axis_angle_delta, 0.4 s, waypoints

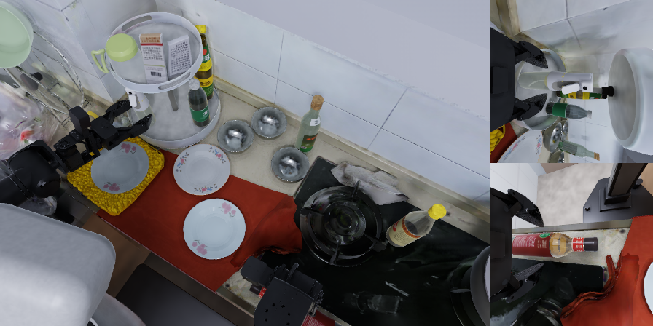R 279 -322 19, -4 -19 -98, 100 0 -5, 92. L 538 353 82, 96 -18 -20, -18 -98 0, 67. Camera 175 -227 974, 37 22 -90, 52 -86 0

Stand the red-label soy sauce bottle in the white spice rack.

right position: -0.2 -0.1 -0.6; rotation: -0.44 0.89 -0.13 0.5; gripper: 3.0
left position: -3.8 0.8 2.4; rotation: 0.21 -0.97 -0.13 0.8; gripper: 6.7
